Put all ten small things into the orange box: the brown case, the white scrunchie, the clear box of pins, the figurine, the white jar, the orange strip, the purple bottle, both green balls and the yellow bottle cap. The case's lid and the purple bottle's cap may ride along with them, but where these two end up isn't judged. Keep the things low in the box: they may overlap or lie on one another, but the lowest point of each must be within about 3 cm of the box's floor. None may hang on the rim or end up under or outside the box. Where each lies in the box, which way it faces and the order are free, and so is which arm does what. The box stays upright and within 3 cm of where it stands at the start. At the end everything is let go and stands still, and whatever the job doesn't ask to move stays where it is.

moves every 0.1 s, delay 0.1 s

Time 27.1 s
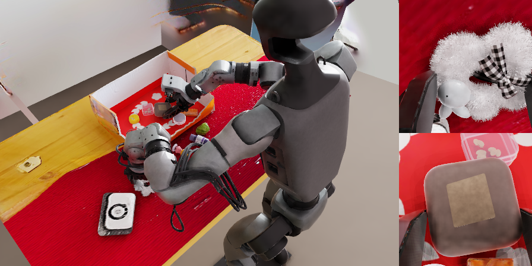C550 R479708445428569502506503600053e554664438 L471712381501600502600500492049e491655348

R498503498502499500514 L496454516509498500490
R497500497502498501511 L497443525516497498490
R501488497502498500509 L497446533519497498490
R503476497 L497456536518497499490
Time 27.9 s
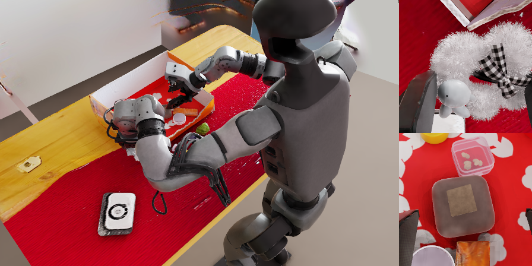C550 R484696446429570504507501600058e557664441 L468689394500597524600501496049e488647350

R534470486500503497488
R529483490501503497500
R523495483500500497500
R519498478499499498500
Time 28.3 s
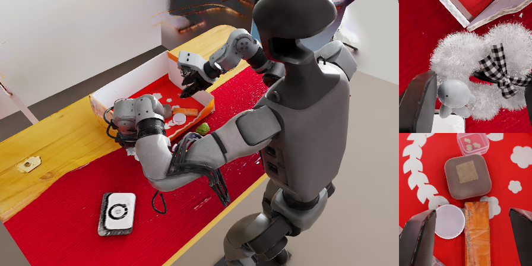C550 R494686444432572509513500599042e558665441 L468689394500597524600501496049e488647350

R519502474498501498500
R521504474499503498500
R526512459498507497500
R531519447499511497500e523521486
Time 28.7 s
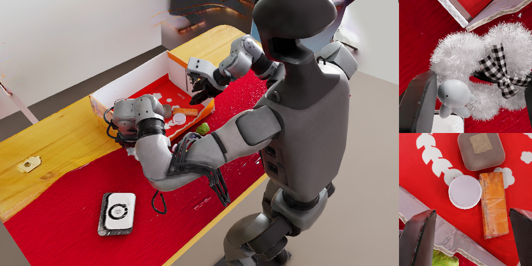C550 R502687437435575513519500598042e562670438 L468689394500597524600501496049e488647350

R527520443499509497500e522514495
R521519448500507498500 Le500494499
R513516453498503499500 Le500494499
R511515465499503499500
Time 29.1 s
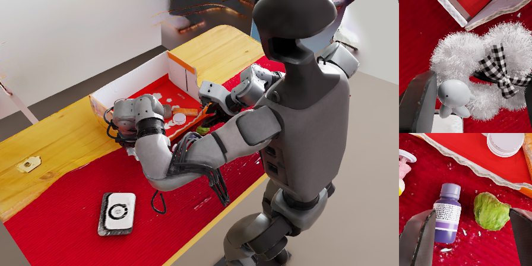C550 R510694421439577520531500595042e567674436 L468689394501597524600500496049e488646350

R507509477
R505507488
R504504494
R503502496
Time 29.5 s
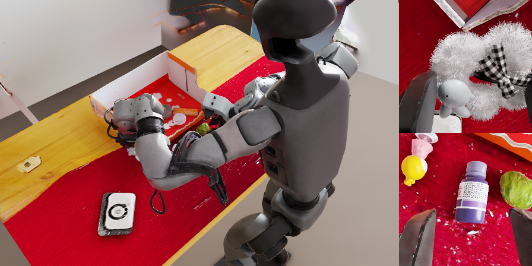C550 R512696415440577522534500594042e566672438 L468689394501597524600500496049e488646350

R502501496
R502501496
R501501497
R501501498
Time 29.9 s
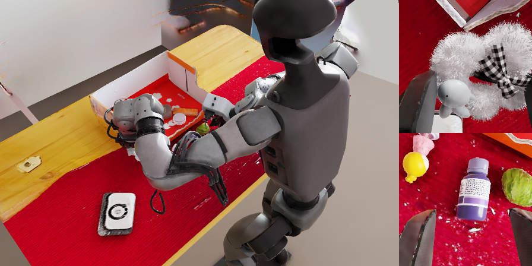C550 R512697414440577521533500594042e566672438 L468689394501597524600500496049e488646350

hold
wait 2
R497511503499503498500 L499499510
R494521505498507496500 L497498519502501500490
R490532508498511493500 L498503536504502499490
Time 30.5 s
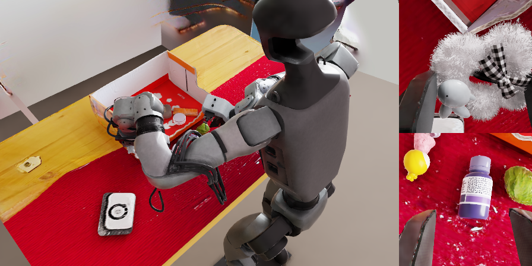C550 R512698414441578521535500594042e566673437 L468688397500597526600501495049e487646352

R488537509497513493500 L500508547505504499490
R490532508498509495500 L502522550500504500490
R493525507500505497500 L502536541493502501490
R495515504 L502546524488500501490
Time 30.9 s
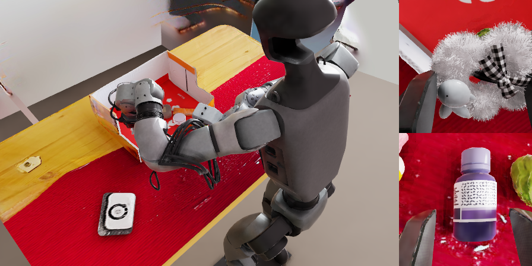C550 R508709416449582525546500589042e565674434 L469691414504595530600499490049e485650365

R497509502 L500548511487498502490
R499504501500500500460 L499538501490498503490
R499501500500499500460 L499527500494499502490
R500500500500500500472 L499516498497500502490
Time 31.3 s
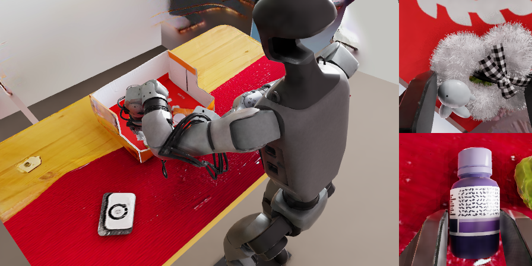C550 R507712417450583526546500589027e565674434 L469705418502598519600499493049e487656376

R500501501500500500475 L501511500
R500500501500500500475 L502510499498501501518
R500501501500500500475 L502509498498501500518
L504508497498501499514
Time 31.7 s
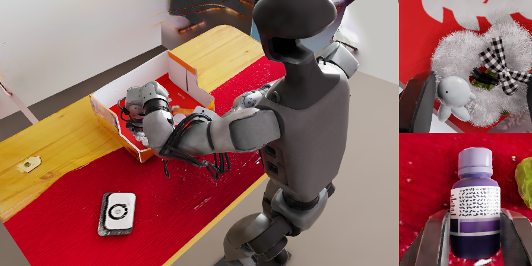C550 R507712417450583526546500589026e565674434 L468707419500598519600501493051e487657377

L503502501
L503501501
L502501502
L502500501
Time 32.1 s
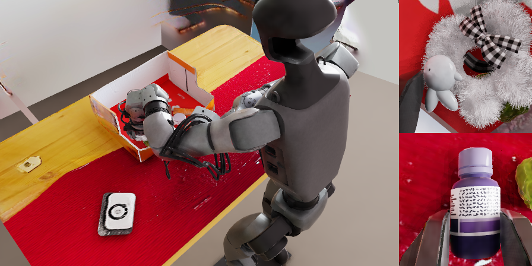C550 R507712417450583526546500589026e565674434 L469709418501599517600500493065e488658376

R504490498501499501490 L501487500501500500500
R508479496 L501473499503500500500
R511464495501498504490 L497453492512497500500
R511456494501497505490 L496442488521496499500
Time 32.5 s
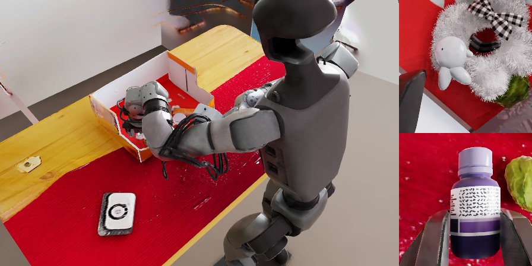C550 R508710417450582528546499589026e565674434 L468706417500599517600501493065e487656375

R510459498502497506490 L487446478525495499500
R511469497500499504490 L482455475526496499500
R510472505498502503490 L471471468524496500500
R505464521500504505490 L464479466523496502500
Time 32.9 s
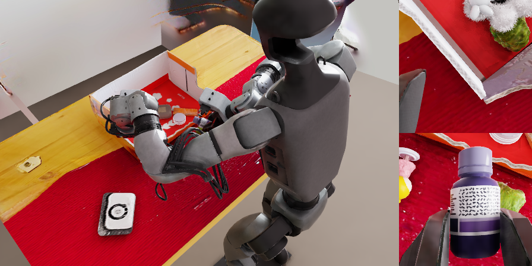C550 R510693418441575529543498590026e560661446 L463691405499592540600500502065e487652357

R498472529500506505490 L464486470518496502500
R492482528500506504490 L467488475513497503500
R491489518500504503490 L480490487508499503500
R493492512501502502490 L490495493504499502500
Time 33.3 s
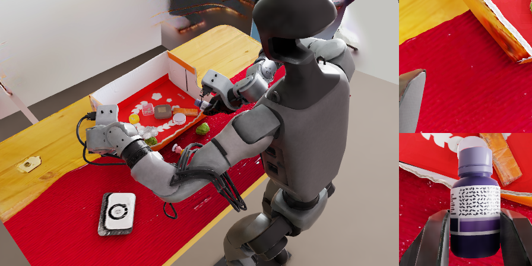C550 R511686426440573533548500588026e561654452 L453688396497584555600500506065e491652347

R496495503 L496496498
R497496502 L498497498
R498497501 L499499498
R498497501 L499498498
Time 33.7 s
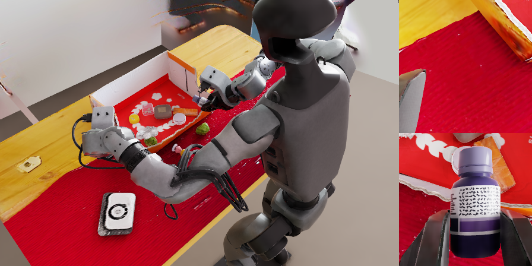C550 R509685428440572534549500587026e562655452 L451688394496582557600501506065e491652346

R499498501
hold
hold
hold
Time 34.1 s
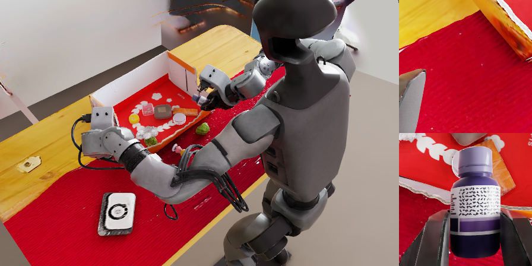C550 R509684429439572534549500587026e562655452 L451687394495582557600501507065e491652346

hold
R488499508500502501490 L509504507500498500482
R476498516500504501490 L517509515501496500482
R467507539500513500490 L533510520502492500490
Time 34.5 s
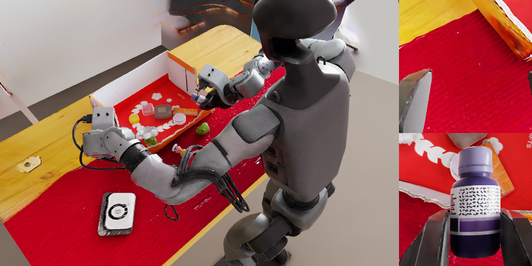C550 R507684430440571535550500586026e562655452 L453688394495582557600501508053e492653345

R466517557499521499490 L542509519502488500500
R475532561495524492490 L546505515502486501500
R483540551489522488490e484504486 L544502511502486502500
R492544536487515486490e485506484 L535502504501489501500
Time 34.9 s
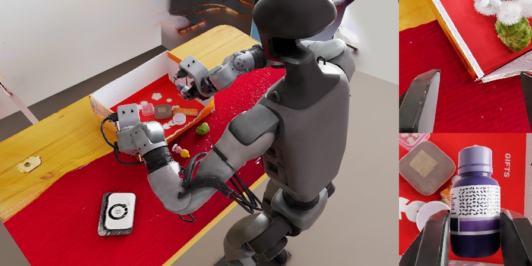C550 R497690444449574544566500576026e559655450 L465692401489580559598499519048e496662345

R497543527488510488490 L526502501500492501500
R500535520494505492490 L521502500500495501500
R500528514497502496490 L524503504501497499500
R499517508 L524502504502497499500
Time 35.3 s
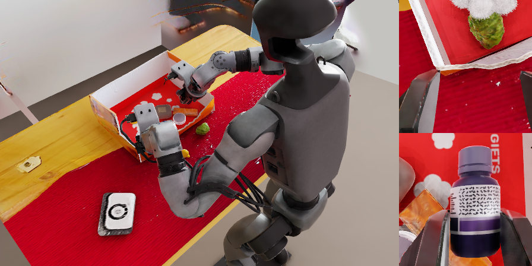C550 R495706454468587537576501565026e554657444 L474692402479579557595502533048e500668345

R499509506e498506492 L526503504502497499500
R498502503501499500514e499507493 L532504504502496499500
R498499503501499500511 L538505505503495500500
R501487502503499501509 L543507507503496499500e515501484
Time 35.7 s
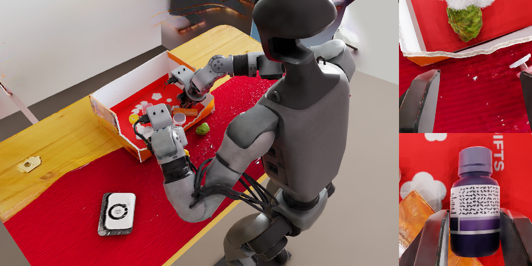C550 R495710454468588535576501565026e553659442 L481693402474578557592503538048e502670345

R503480496503497501500 L543508507503496499500e514499484
R505469491506492506500 L530504507
R506465488508487509500e522516505 L518501507503500498500
R510463488511482513500e530519506 L508501503
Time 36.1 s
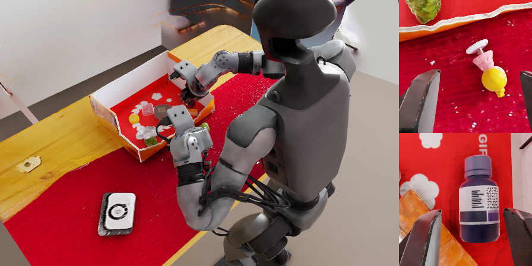C550 R498704455466586538574500567036e557661444 L493695404470576557590502544048e507670340

R510459490514479516500 L506502502e497495497
R520460498515478518500 L505501501e497493496
R527463495512476518500 L505502501
R539471505507482512500 L504501501
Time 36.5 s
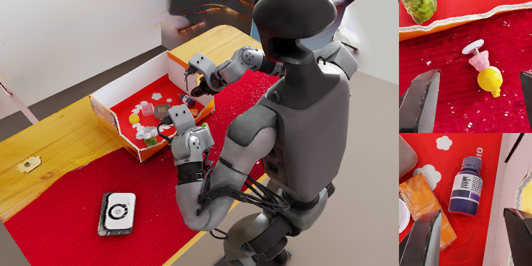C550 R505694453444573539558500582036e571665448 L493695404471576557590501544048e507669339

R545477512503487506500 L502501500
R540486516500493502500
R532492515499496501500e537491500
R515495507498497502500e518498497 Le497494497
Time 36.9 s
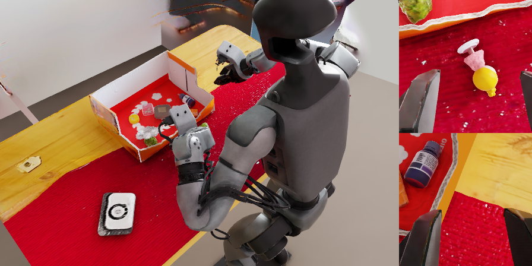C550 R521688460436568535547499588036e590662453 L494695404471576558590501543048e507669339

R506496504 Le497494497
R500496502
hold
hold
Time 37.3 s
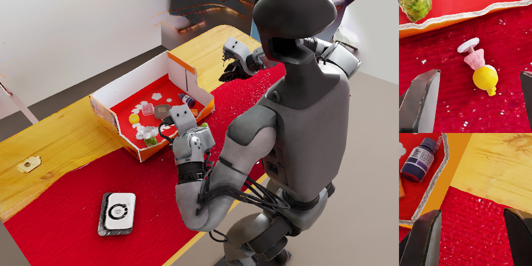C550 R523687461434567532546502589036e594661452 L494695404471577558590501543048e506668338

hold
hold
hold
R498504488500499499521 L501506501498495500500
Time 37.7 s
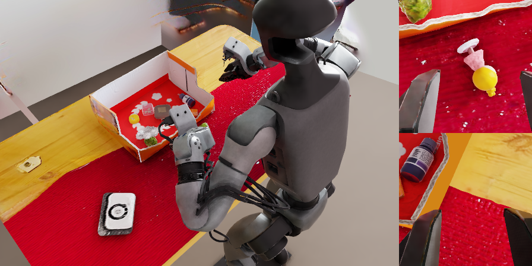C550 R523687461434567532545502589036e594662452 L494695404471576558590501543048e506668338

R495508476499498498521 L503512502497489499500
R492514457498494496511 L504520503496479497500
R490518445497490494500 L504526503495472496500
R490520438497488493500 L501529503494471496500
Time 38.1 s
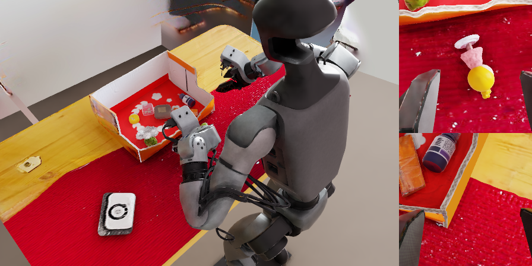C550 R521690452434569530542501591056e590665450 L495699406464578551582500557048e508673342

R491520438498488492500 L499530503494473496500
R494517447498491493500 L496527502495483498500
R496513456499493495500 L495523503497492500500
R499509475499497496500 L495514502
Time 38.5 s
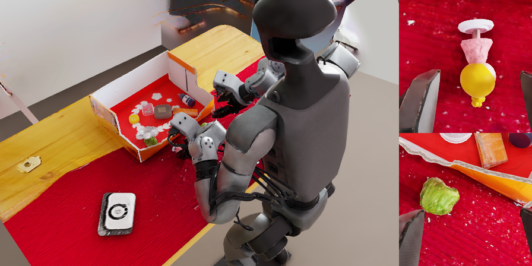C550 R518695432436574520530501595056e581671445 L495709407456583535563501578048e515681349

R500504488 L498509503
R501502497 L500504502500500500460
R500501496 L501502502500500499460
R500501496 L502500502500500499466
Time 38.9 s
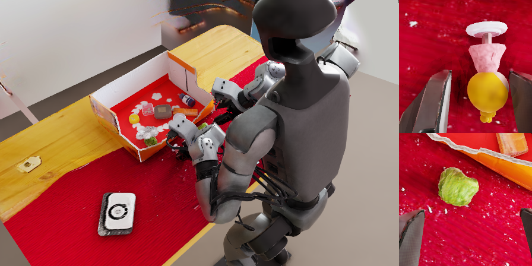C550 R518696429437575520530500596056e579672443 L494712407454582533562503579028e516681349

R500501496 L502500502500500499480
R500501497 L502500502501500499480
L502500502501501499480
L503489496501501500490
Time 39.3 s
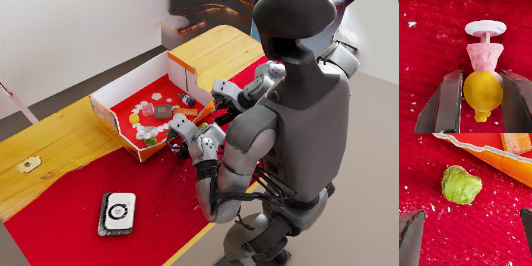C550 R518697428438576519529500596056e579672443 L494712407454582533561503579021e516681349

L504477489501501501490
L503453486505509505490
L502437486508516508490
L496441498509520508490e459452474
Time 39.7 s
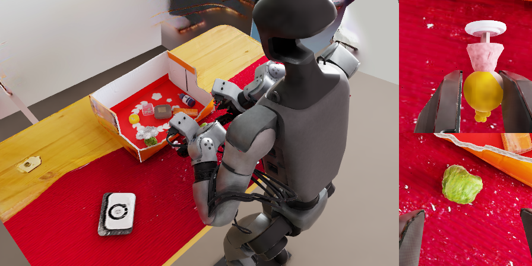C550 R518697428438576519529500596056e579672443 L494702404453580538566503575021e512677345

L493454510509520506490e453432477
L488471520508517503490
L486479526508515501490
L490489519506509499490
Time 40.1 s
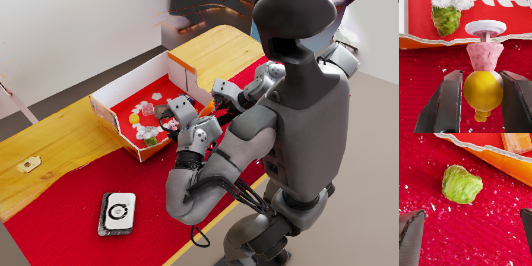C550 R518697428438576519529500596056e579672443 L491687406458572555582504557021e499659338

L492496506501504501490
L496499501
L496499500
L496499500
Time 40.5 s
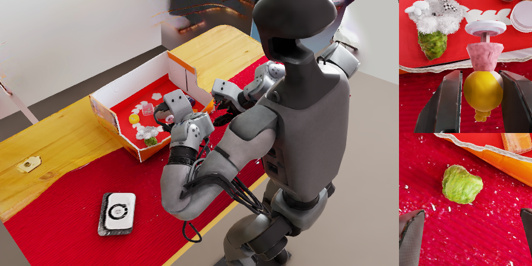C550 R518697428438576519529500596056e579672443 L490686410463571560585501552021e497657339

L496499499
L497499499
L498499500
hold
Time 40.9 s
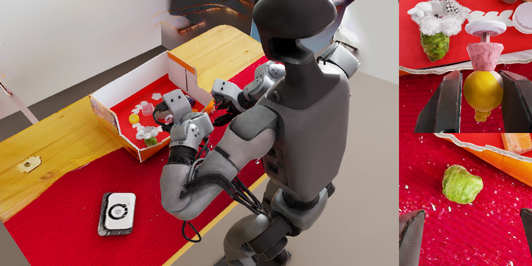C550 R518697428438576519529500596056e578673443 L489686410462571559585502552021e497657340

hold
R492509500500505498500 L489505508500501500490
R484518500499511496500 L479510517500503500490
R479529503498517494500 L467514534500508500490
R480536508498520492500 L463517546500512500490
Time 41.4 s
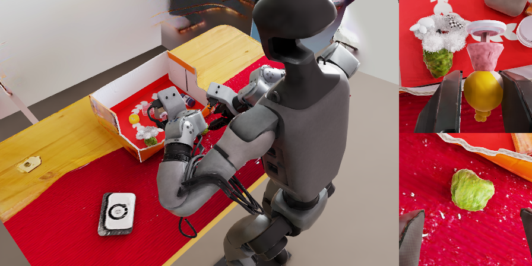C550 R515699427440577519533502594056e576674441 L486686413462570561586502551021e495657342

R485533509500514494500 L463526551497514499490
R490526508501507497500 L465536549493513498490
R495515506 L472548532491508498490
R496508503 L478556516491503499490
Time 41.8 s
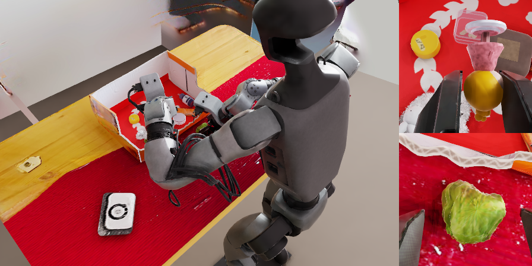C550 R509711429450582528549500587056e571676436 L472693434475570567594500535021e489661360

R498502500501500501460 L486547502495500500490
R498500500501500501460 L490530502
R499499500500500501460 L494513502
R499499499500500500472 L498507503
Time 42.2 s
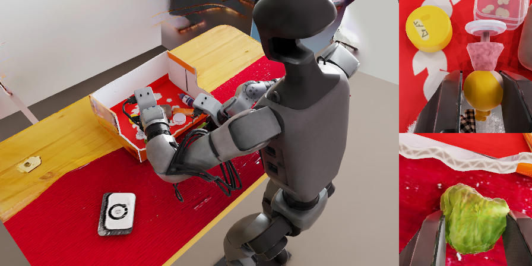C550 R509712430450582529550500587029e571676435 L468709434477575562594501535021e490664366

R499499500500500500472 L499501504501501501514
R499499500500500500472 L500499504501501501511
L501498503500501500509
L501496505
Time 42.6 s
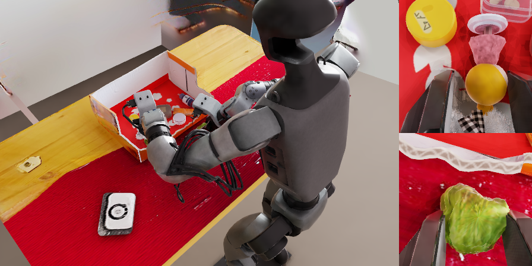C550 R508712429450582529550500587029e571676435 L467711434476575562594501534031e491665366

L501496505
L501495505
R505491498501499501490 L503482499502501501500
R510482496501499502490 L504468494503501501500
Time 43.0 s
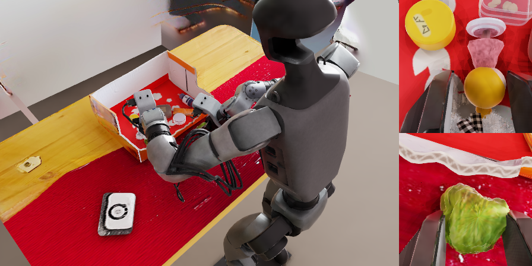C550 R508712429450581529550500587029e570676435 L467710435477575562594501534031e490664366

R516466492502498505490 L498453477508506502500
R520455491503497507490 L493450461511510502500e501473448
R516457493503497507490 L483456450511514502500e506467444
R511465495502497506490e495471538 L479461454512516502500
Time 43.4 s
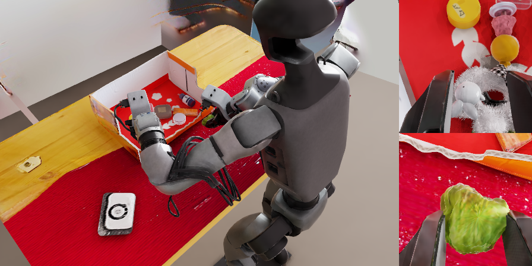C550 R513702429446578532549499587029e573676436 L465700424477573565595502530031e489658355

R501469501500498503490 L468468448507515503500
R499473504498499500490 L465474443503514503500
R493486502494500498490 L468477450502510503500
R490495508496501498490 L473482457501507503500
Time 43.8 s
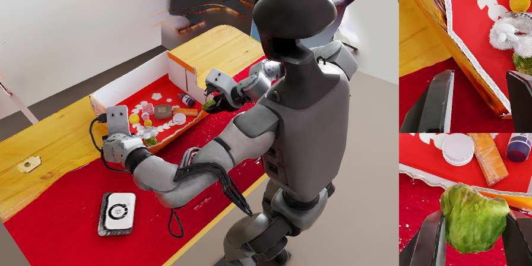C550 R513688430439572533546498589029e569664449 L458691405492568573599499512031e492646341

R492501506497501498490 L483488475501503502500
R495500506 L489493487
R498500503 L496497495
R499499502 L497498497
